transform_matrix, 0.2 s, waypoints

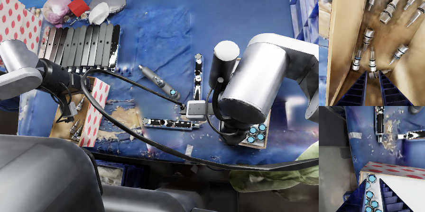R 217 -202 101, -15 22 -96, 98 -5 -17, 28. L 343 279 41, 0 0 -100, -18 98 0, 27. Camera 143 -204 707, 21 30 -93, 6 -96 -29
right matrix: 0.082 0.985 -0.153 0.217 0.974 -0.046 0.221 -0.202 0.210 -0.167 -0.963 0.101; gripper: 0.028
left matrix: -0.983 -0.182 0.000 0.343 -0.182 0.983 -0.005 0.279 0.001 -0.005 -1.000 0.041; gripper: 0.027

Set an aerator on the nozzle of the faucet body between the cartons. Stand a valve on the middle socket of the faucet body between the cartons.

right matrix: 0.082 0.985 -0.155 0.216 0.974 -0.046 0.222 -0.201 0.211 -0.169 -0.963 0.096
left matrix: -0.983 -0.183 -0.002 0.342 -0.183 0.983 -0.004 0.279 0.003 -0.003 -1.000 0.027
